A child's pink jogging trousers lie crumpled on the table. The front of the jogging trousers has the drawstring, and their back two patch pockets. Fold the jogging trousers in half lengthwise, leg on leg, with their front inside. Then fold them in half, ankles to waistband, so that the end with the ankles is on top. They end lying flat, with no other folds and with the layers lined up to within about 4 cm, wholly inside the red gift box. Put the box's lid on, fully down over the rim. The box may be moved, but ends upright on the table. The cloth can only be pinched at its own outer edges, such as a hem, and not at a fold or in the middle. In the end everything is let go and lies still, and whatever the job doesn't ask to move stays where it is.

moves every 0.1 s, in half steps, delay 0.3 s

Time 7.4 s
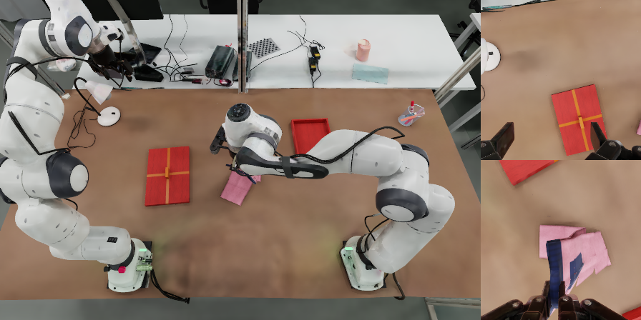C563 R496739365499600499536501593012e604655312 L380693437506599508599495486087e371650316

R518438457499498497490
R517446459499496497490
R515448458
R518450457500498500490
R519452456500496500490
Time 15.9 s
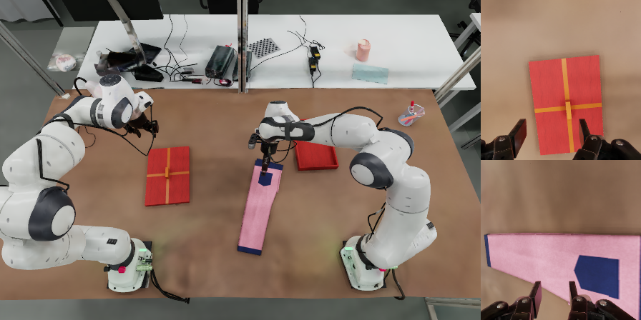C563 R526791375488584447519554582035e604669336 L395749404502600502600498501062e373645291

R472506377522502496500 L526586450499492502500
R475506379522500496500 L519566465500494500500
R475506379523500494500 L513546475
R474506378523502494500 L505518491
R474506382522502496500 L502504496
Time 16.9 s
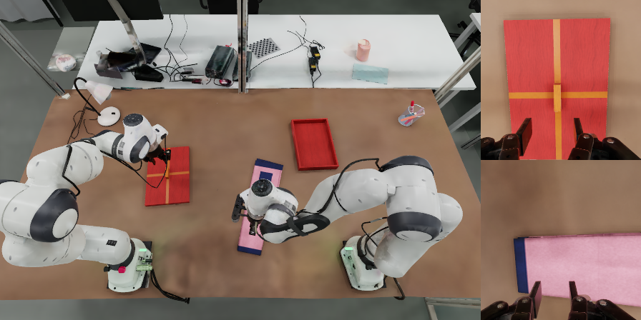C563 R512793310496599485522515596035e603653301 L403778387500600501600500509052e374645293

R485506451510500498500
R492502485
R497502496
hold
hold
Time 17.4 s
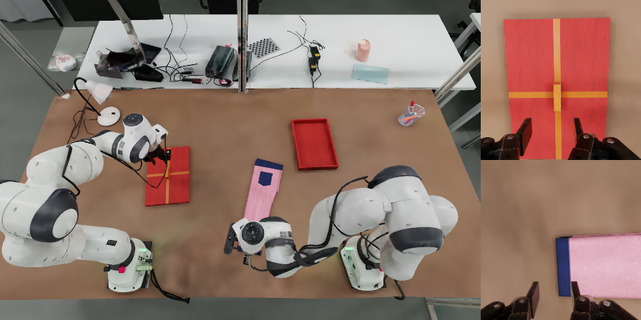C563 R507794289499600499522501598040e599654295 L403778387500600501600500509052e374645292

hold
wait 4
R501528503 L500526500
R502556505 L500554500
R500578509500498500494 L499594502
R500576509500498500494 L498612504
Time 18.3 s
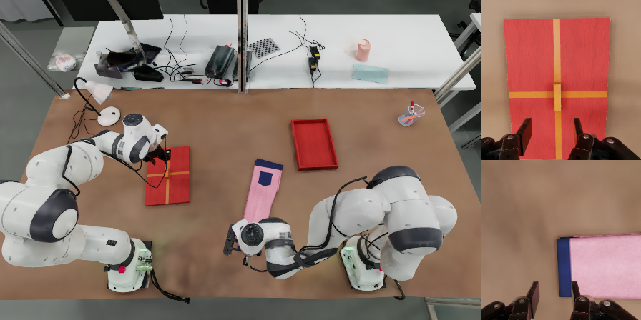C563 R506794289499600499522501598040e598654295 L403778387500600501600500509052e374645292

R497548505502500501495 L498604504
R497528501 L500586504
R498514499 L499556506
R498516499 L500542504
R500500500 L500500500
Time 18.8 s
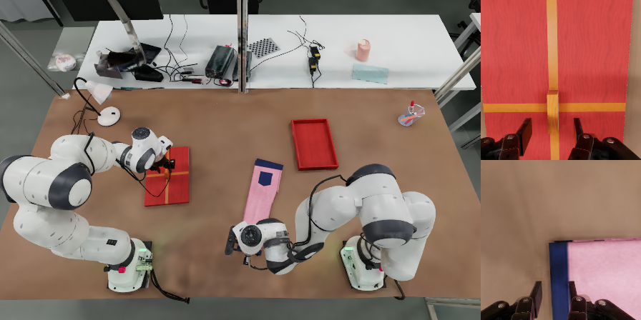C563 R507811290500600499521501598034e588661300 L403802386501600500600499509052e376649312

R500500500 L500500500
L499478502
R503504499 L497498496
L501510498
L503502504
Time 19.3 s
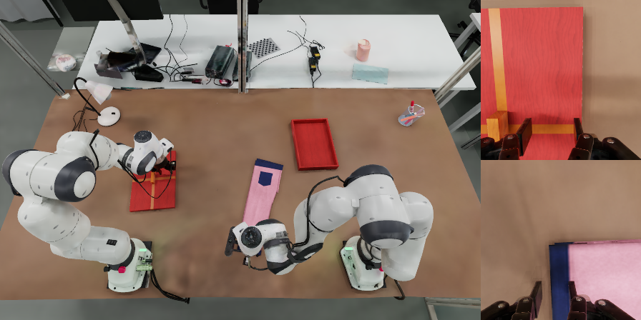C563 R507813290500600499521501598034e586662300 L402805386500600501600500509052e376651317

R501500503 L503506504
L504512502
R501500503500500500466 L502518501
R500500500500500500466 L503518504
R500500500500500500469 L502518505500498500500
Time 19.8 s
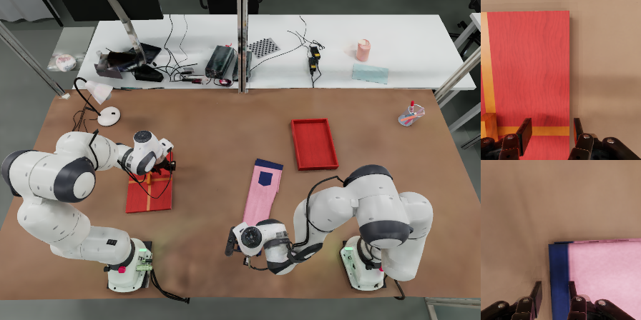C563 R507813290500600499521501598034e586662300 L402806386500600500600500509052e376651317

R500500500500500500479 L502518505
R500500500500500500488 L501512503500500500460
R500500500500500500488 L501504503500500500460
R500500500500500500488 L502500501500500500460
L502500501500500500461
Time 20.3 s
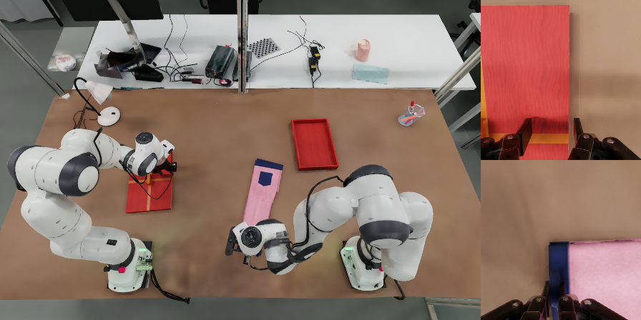C563 R507813290500600499521501598012e586662300 L403810386501600500600499510050e377652321

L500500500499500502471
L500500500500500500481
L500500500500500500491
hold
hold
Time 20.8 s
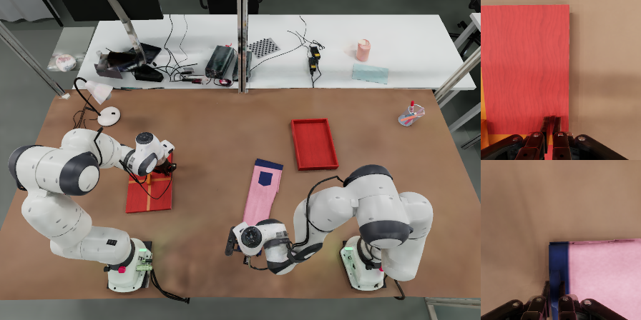C563 R507813290500600499521501598012e586662300 L403810386501600500600499510004e377653322

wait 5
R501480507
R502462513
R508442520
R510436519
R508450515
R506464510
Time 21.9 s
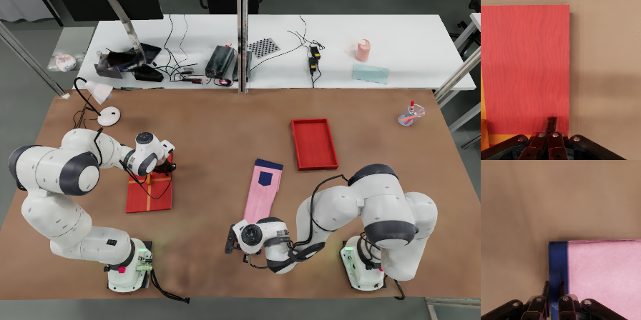C563 R507808292499600500521500598012e589660299 L403810386501600500600499510000e377653322

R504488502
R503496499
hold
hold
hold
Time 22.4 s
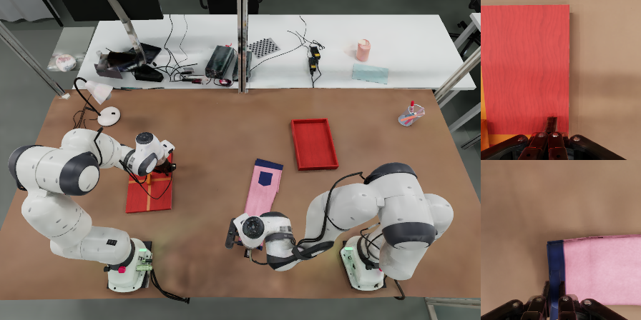C563 R508798295500600500521500598012e597655298 L403810386501600500600499510000e377652321

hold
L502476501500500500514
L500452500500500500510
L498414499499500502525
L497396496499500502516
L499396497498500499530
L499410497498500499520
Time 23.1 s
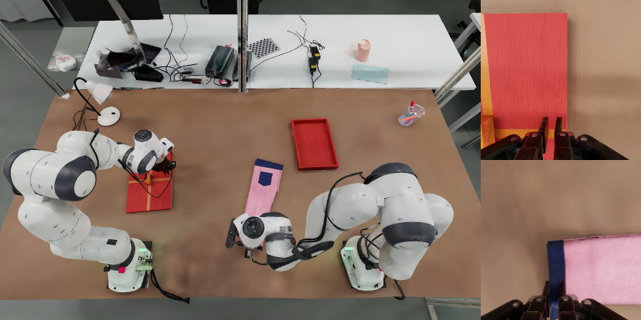C563 R508798295500600499521501598012e597655298 L403803387501600500600499510013e376650315

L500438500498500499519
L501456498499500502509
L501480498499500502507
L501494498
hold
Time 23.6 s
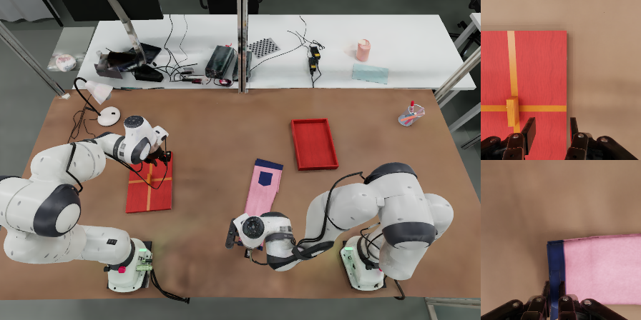C563 R508798295500600499521501598012e597655298 L402781387501600500600499510047e375645295

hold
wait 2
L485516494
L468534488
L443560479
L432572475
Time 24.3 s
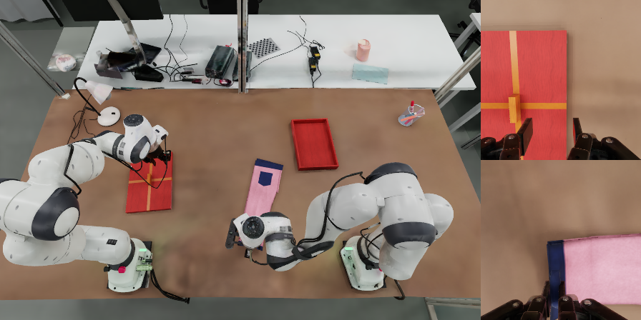C563 R508798295500600499521501598012e597655298 L402780386500600500600500510050e375645294

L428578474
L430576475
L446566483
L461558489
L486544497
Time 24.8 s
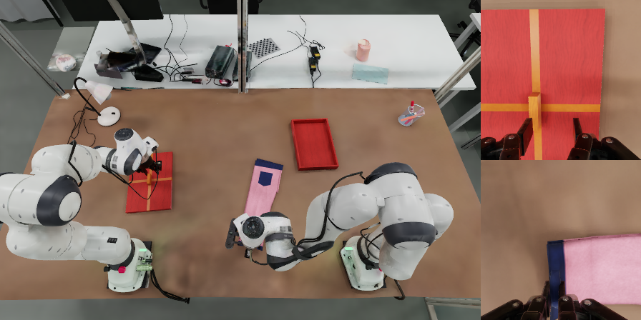C563 R508798295500600499521501598012e597655298 L387796380500600499599500510050e373646301

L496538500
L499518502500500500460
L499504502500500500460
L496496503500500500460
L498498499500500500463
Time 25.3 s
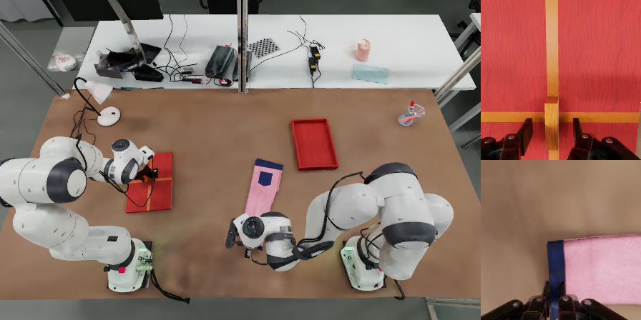C563 R508798295500600499521501598012e597655298 L381809378500600500600500510048e371649313

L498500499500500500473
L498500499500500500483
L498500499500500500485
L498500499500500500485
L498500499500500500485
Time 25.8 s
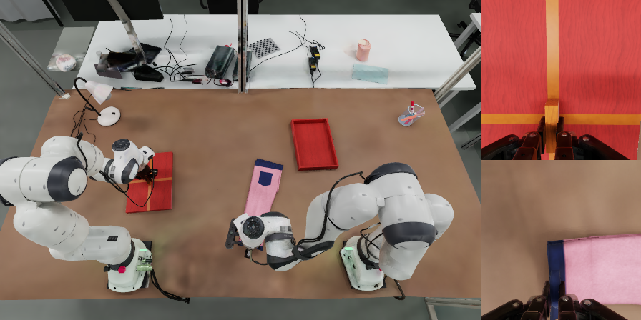C563 R508798295500600499521501598012e597655298 L381809378500600500600500510015e371649314

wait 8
R506492501
R511484501
R525466504500498500490
R535454507500496500490
R553438512500496500490 L521476502
R562428510500494500490 L542454502
R575416512498494499490 L578432502
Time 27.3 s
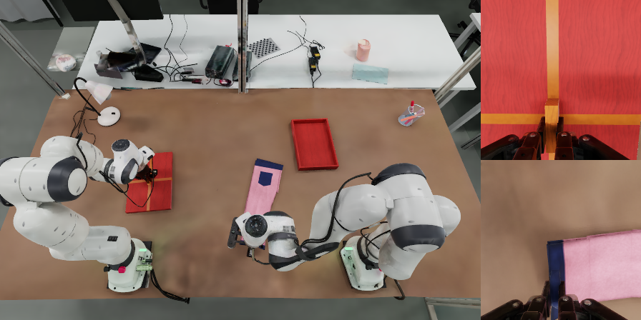C563 R511794296500600499520501598012e603652295 L380809378500600500600500510015e371649312

R581410513498494499490 L597430501
R589400520500494500490 L618458503498502499490
R592398519499494502490 L626482505
R598392520499492502490 L632502506
R599390522498492499490 L631500508
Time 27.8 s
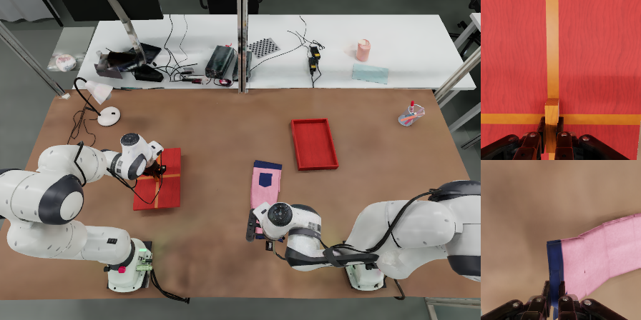C563 R529772300500600499515501599012e630646279 L397797378500600500600500509015e375646302

R599388527498492499490 L631498508502502501490
R597390530500492500490 L631500508
R597390535500494500490 L632502506
R598388538501494498490 L631500508
R590390543501494498490 L631498508
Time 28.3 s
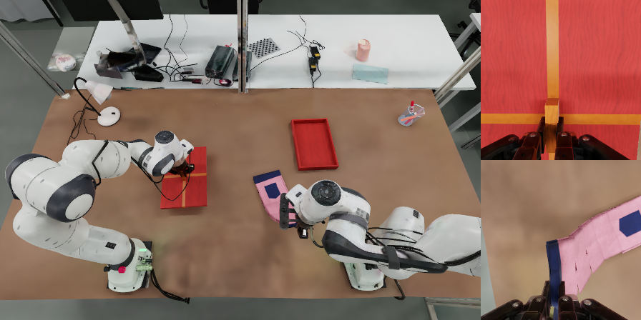C563 R555743306500600499507501600012e665655263 L431796378501600500600499507015e382649309

R587394545500494500490 L632500506499502502490
R581400547500494500490 L634502507
R580404551501494498490 L633500509
R571412555 L631498508
R567418558498496499490 L631498508
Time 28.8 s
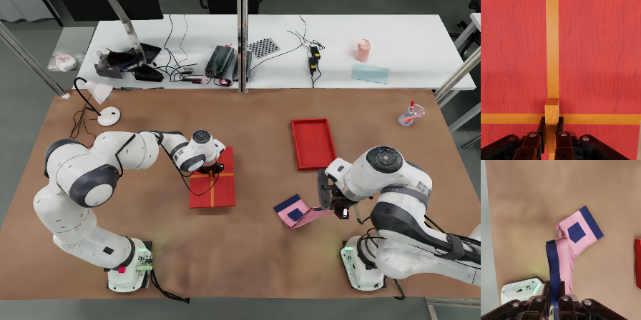C563 R579714316499600499501501600012e680666256 L466796379501600500600499506015e393656322

R559428565 L633500509501502503490
R553434566501498498490 L632502510
R541446569 L633502509
R535454568501498498490 L631500508
R526466572 L613514507
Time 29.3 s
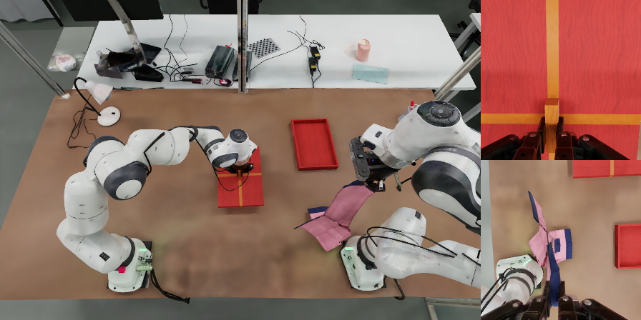C563 R597692330499600499497501600012e680665259 L501796380501600499600499505015e409670331

R519472571 L597528508
R511482569 L568542508
R507488569 L550542508
R500508577 L522530505
R498520582 L510522503
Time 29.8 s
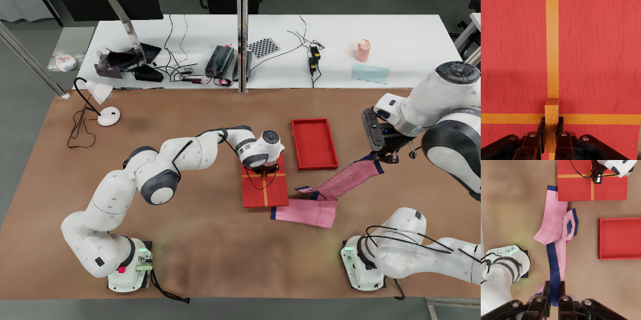C563 R604682347500600499496501600012e674659265 L530801380500600499600500504015e427691334

R496532590 L502508501502500501514
R495530592 L504500502501500498513
R496536595 L504490502501500498530
R496540595 L500486500500500500522
R496550597 L499456497500500500513
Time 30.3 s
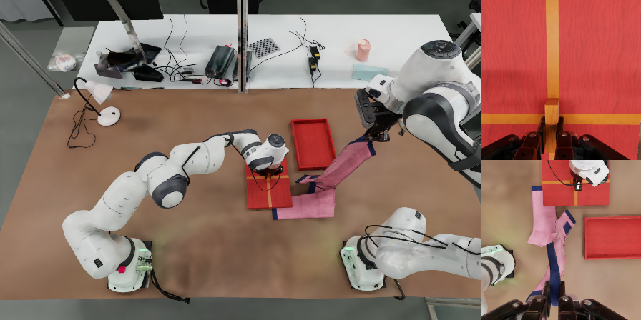C563 R604687367500600499496501600012e667653274 L534808381500600499600500504019e432699334

R495554599 L497430496
R495560599 L464416495
R495562599 L435426491
R495566599 L403450487
R493568600 L390460485
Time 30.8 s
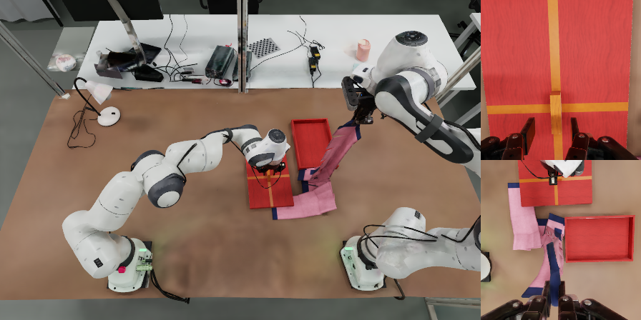C563 R603699392500600499496501600012e655648286 L534797381501600500600499504045e429693333

R494568598 L383466482
R494566598 L385460483
R496564595 L387458484
R496564595 L386460485
R497560591 L388462486
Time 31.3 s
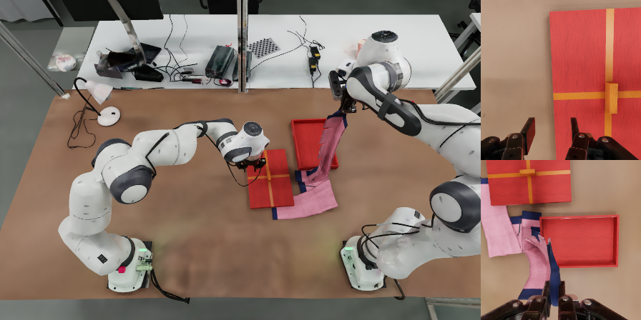C563 R602716415500600499496501600012e639646300 L510785380500600500600500504045e412670329

R497554589 L388462485
R497546584 L397464485
R496542581 L405466487
R498540578 L433476490
R496536577 L453484491
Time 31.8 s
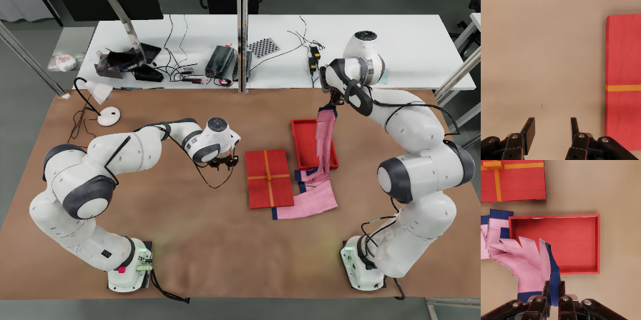C563 R601734440500600499496501600012e616655321 L476773377500600500600500504045e392652313

R497532575 L482494495
R498530573 L496498498
R497522562 L504500500
R496516550 L505500498
R497508532505500498490 L504500500
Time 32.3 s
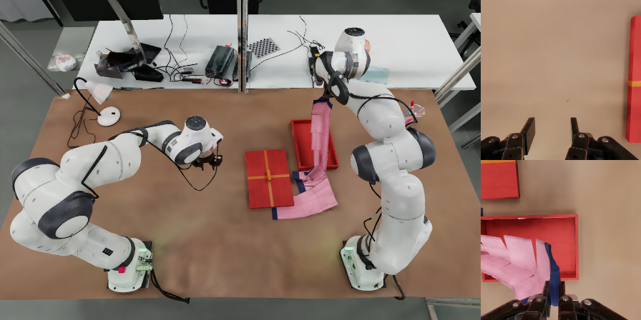C563 R600745460500600499496501600012e609669339 L462768375501600500600499504045e384647301

R501504521512500499490 L504500500
R501502507509500500490 L504500500
hold
hold
hold
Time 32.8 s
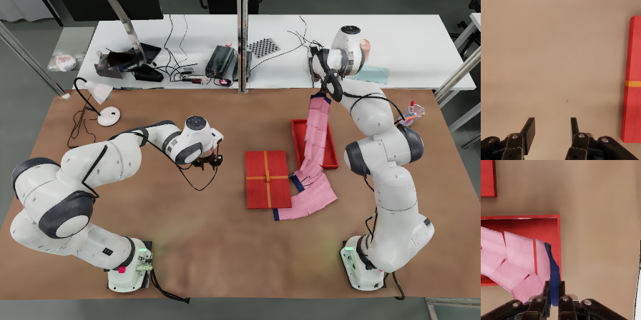C563 R600749469499600503495497600012e609677347 L462768375501600500600499504045e384647301

hold
hold
hold
hold
hold
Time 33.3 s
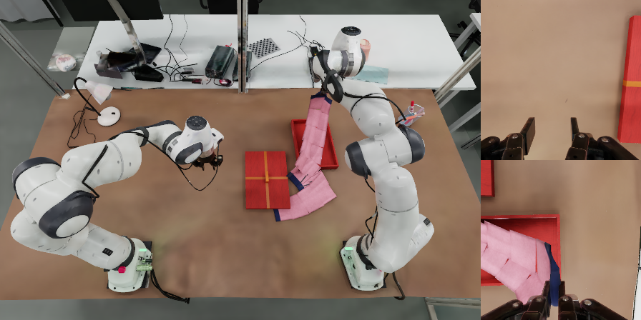C563 R600749469499600504495496600012e608676346 L462768375501600500600499504045e385647302

hold
hold
hold
hold
hold
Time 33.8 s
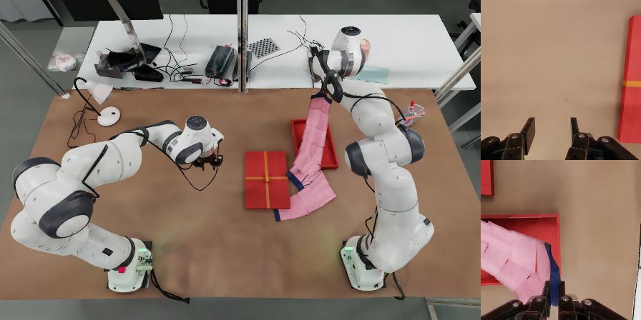C563 R600749469500600504495496600012e608676346 L462768375501600500600499504045e385647302

hold
hold
hold
hold
hold
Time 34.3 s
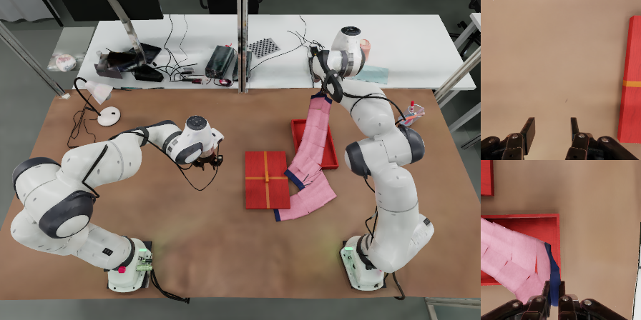C563 R600749469500600504495496600012e608676346 L462768375501600500600499504045e385647302

hold
hold
hold
hold
hold
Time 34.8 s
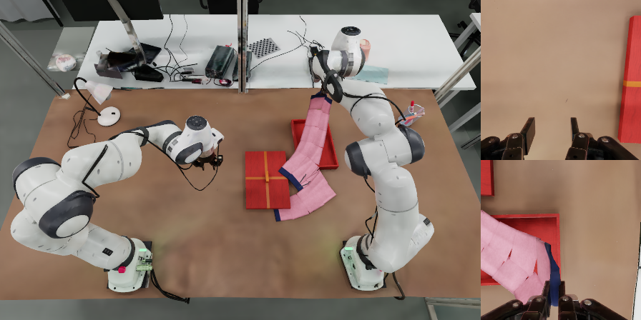C563 R600749469500600504495496600012e608676346 L462768375501600500600499504045e385647302

hold
hold
hold
hold
L524504501
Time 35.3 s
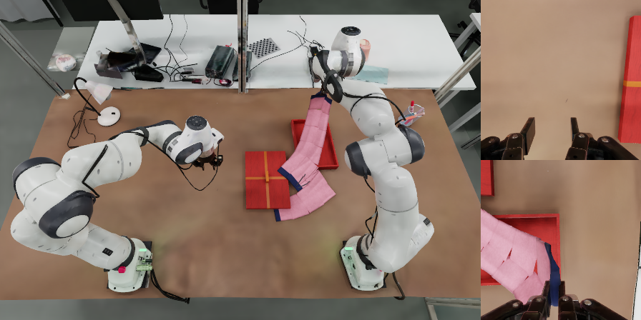C563 R600749469500600504495496600012e608676346 L462768375501600500600499504045e385648303

L551506502
L590514504500502500500
L606516508
L616516511
L614516510499502502500
L614514510
L615514508499502502500
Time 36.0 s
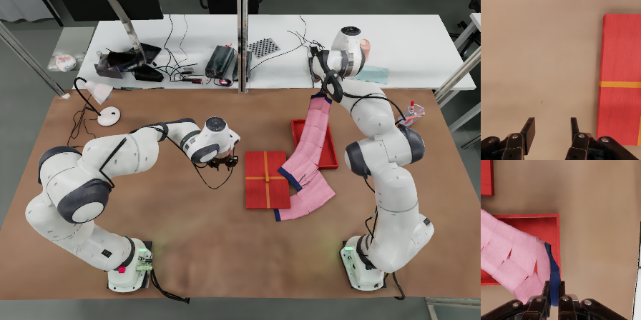C563 R600749469500600504495496600012e608676346 L482771376501600500600499503045e393653313

L614514510
L613514512502502501500
L607514511502502501505
L596512510500502500505
L570506509
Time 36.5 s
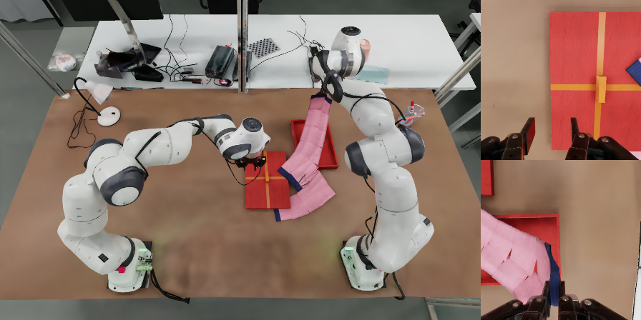C563 R600749469500600504495496600012e608676346 L512775377501600499600499501045e410668327

L548504507
L521498502
L506498501
hold
hold
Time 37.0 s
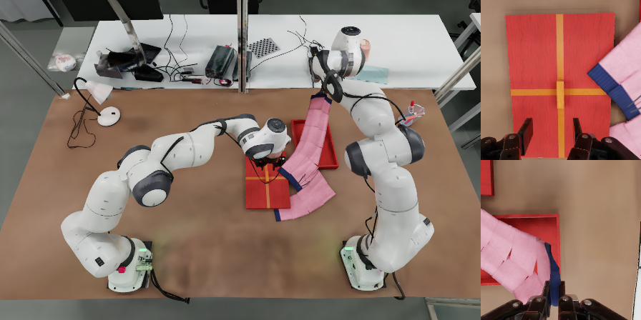C563 R600749469500600504495496600012e608676346 L531778379501600499600499500050e424683331

hold
hold
hold
hold
hold
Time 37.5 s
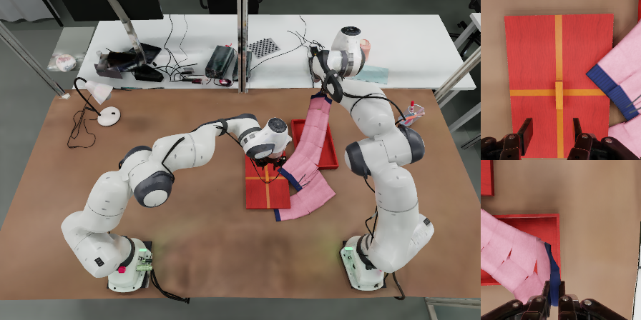C563 R600749469500600504495496600012e608676346 L532778379501600500600499500050e425684331

L502526501
L504552502
L507592504
L508610506
L507600504
L506582505
L504552505
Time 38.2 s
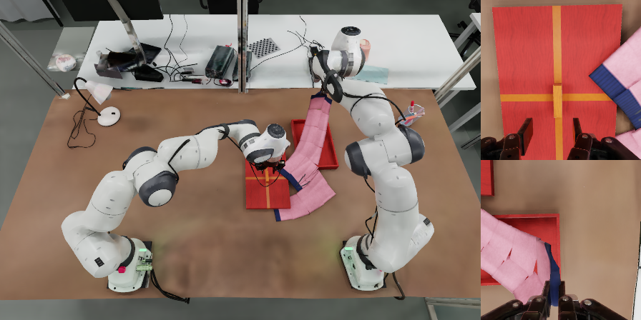C563 R600749469500600504495496600012e608676346 L532792379501600499600499500050e427689333

L503540504
L503518504502498501460
L503504504502498501460
L504496502502500501460
L500500500501500503464
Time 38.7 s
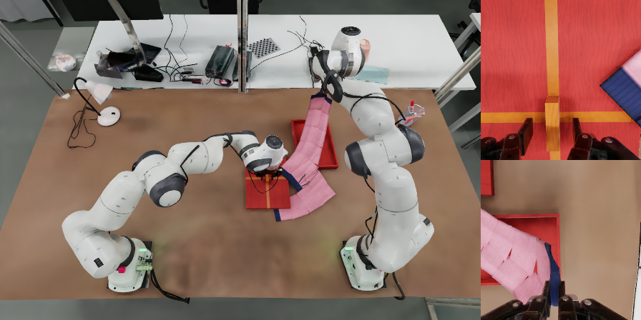C563 R600749469500600504495496600012e608676346 L533809379501600499600499500048e431697334

L499500502502500501474
L501500503502498501484
L501502503500500500485
L500502500500500500485
L500500500500500500485
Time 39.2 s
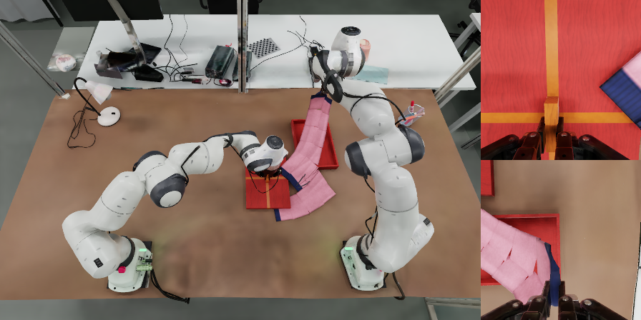C563 R600749469500600504495496600012e608676346 L533809379501600499600499501015e431698334

hold
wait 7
L481478501
L465456502
L432434505
L413432502
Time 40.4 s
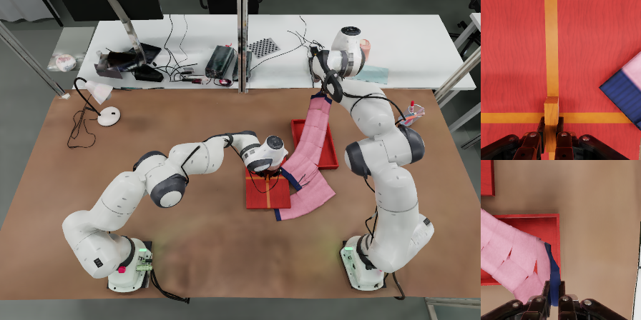C563 R600749469500600504495496600012e608676346 L533809380500600500600500501015e430696334

R494492472500506500490 L391460502
R490482445498512499490 L384484502
R484470410497516501490 L380500500
R487466396496520500490 L382500501
R485470391496524500490 L379496502
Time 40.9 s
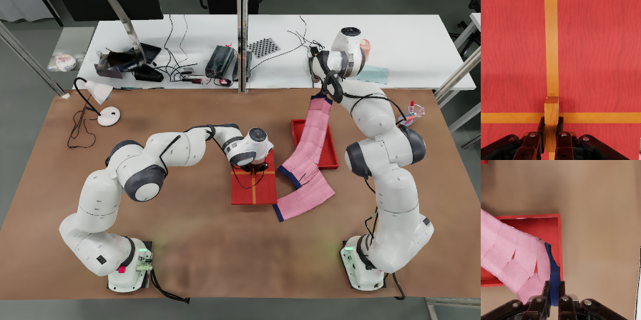C563 R599748466500600504499496600012e609673343 L511796381499600500600501501015e416677333

R479470394497524501490 L379496502
R467474399498528499490 L381496503
R462478401498532499490 L383496504
R446484409498534499490 L382498506
R440488412500538500490 L380498505
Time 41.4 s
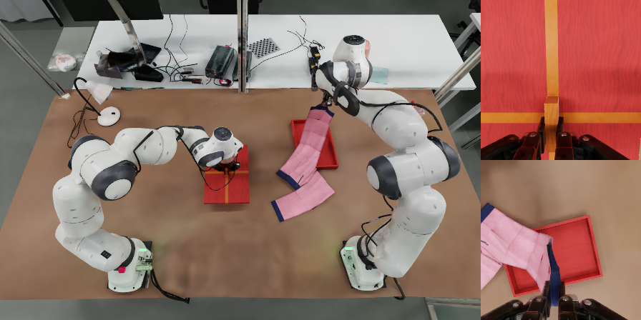C563 R594739439500600500520500598012e614656322 L478797383500600500600500501015e399662327

R433494417501542498490 L380498505
R428498422501542498490 L382496506
R425510432500540500490 L382498506
R422518437502538501490 L381498508
R419530444503536499490 L384500507
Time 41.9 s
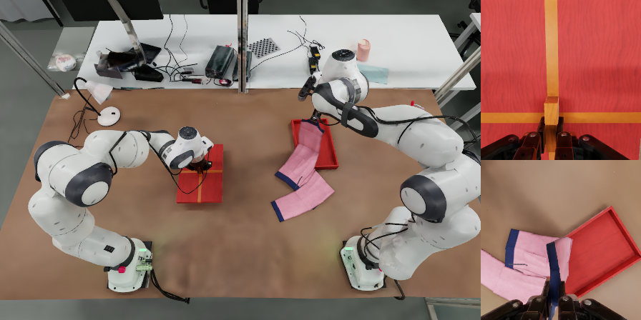C563 R578736416500600499554501584012e624648307 L445797384500600499600500501015e387653319

R416536449501534498490 L385500508
R415546460500532500490 L406518507
R412552465500530500490 L424534508
R413558468500528500490 L456544506
R413560468500526500490 L471540508
